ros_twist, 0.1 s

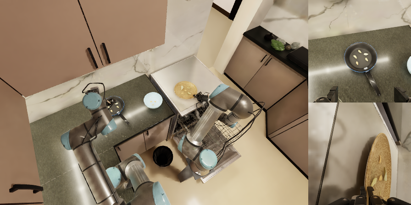R 610 -461 716, 71 50 -50, 41 29 87, 5. L 388 287 1133, 47 5 -88, 14 -99 2, 88. Camera -149 75 1960, 52 -10 -85, -18 -98 0

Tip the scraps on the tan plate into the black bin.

right_twist: {linear: {x: -0.029, y: 0.011, z: 0.141}, angular: {x: 0.11, y: -0.15, z: 0.08}}
right_gripper: {position: 0.000}
left_twist: {linear: {x: 0.000, y: 0.000, z: 0.000}, angular: {x: 0.00, y: 0.00, z: 0.00}}
left_gripper: {position: 0.088}
